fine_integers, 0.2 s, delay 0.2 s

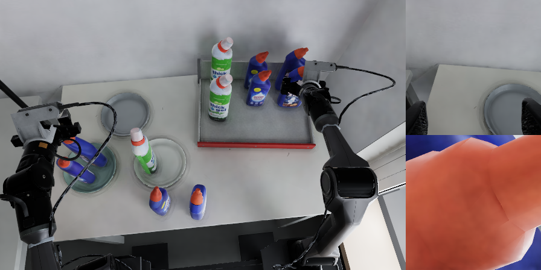R 522 -351 148, 67 -12 -74, -18 -98 -1, 89. L 355 353 346, 87 14 -47, 16 -99 0, 65. Camera 18 12 974, 39 -3 -92, -8 -100 0
52159,-35097,14789,28600,-2669,11181,8906,35455,35255,34574,-26158,-2132,-15759,6515

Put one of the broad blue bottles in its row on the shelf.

52096,-35098,14542,28648,-2667,11050,9376,35473,35263,34554,-26169,-2143,-15753,6648
